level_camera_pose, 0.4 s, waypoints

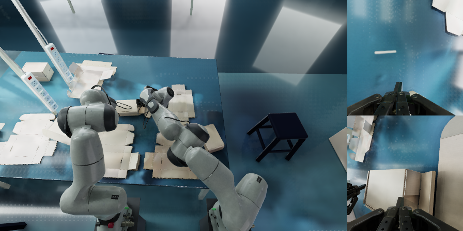R -250 1105 842, -68 70 22, 73 66 16, 0. L -473 1120 836, -2 87 50, -4 -50 87, 0. Camera 1170, 1 83 56, 100 -1 0
R438776460432570522573566516000 L382780459498587550496450587000

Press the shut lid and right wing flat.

R433779462435573524576563516000 L381782460497587550494450587000
